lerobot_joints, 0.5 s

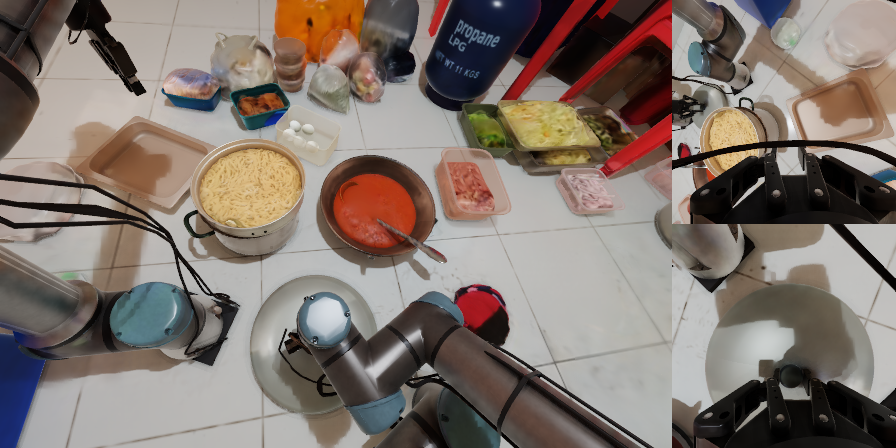R joints 143 -108 145 -128 -90 9, 66 2 72, 1 1 -100, -70 72 0, 39. L joints 113 -82 80 -73 -103 50, 412 558 331, -14 -31 -94, 39 85 -34, 36. Camera 2 14 773, 47 3 -88, 29 -95 12
{"right_j1.pos": 142.8, "right_j2.pos": -107.5, "right_j3.pos": 145.0, "right_j4.pos": -127.9, "right_j5.pos": -90.1, "right_j6.pos": 8.9, "right_grip.pos": 45, "left_j1.pos": 112.9, "left_j2.pos": -82.0, "left_j3.pos": 79.8, "left_j4.pos": -72.6, "left_j5.pos": -103.3, "left_j6.pos": 49.9, "left_grip.pos": 42}

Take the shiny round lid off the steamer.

{"right_j1.pos": 142.8, "right_j2.pos": -105.4, "right_j3.pos": 146.1, "right_j4.pos": -130.6, "right_j5.pos": -90.1, "right_j6.pos": 8.5, "right_grip.pos": 68, "left_j1.pos": 112.9, "left_j2.pos": -82.0, "left_j3.pos": 79.8, "left_j4.pos": -72.6, "left_j5.pos": -103.3, "left_j6.pos": 49.9, "left_grip.pos": 41}
